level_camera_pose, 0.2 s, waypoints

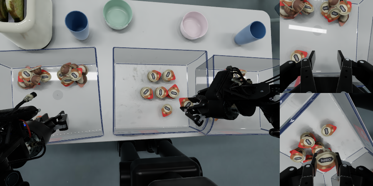R 249 556 5, -34 94 2, -60 -20 -77, 35. L -176 589 -31, 9 94 33, 98 -14 14, 49. Camera 709, 16 98 8, 99 -16 0
R562639251466594502440480423035 L456647242509594533598486514049

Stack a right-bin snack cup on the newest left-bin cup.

R555651251471596499438480424024 L443658240503595532596489525050
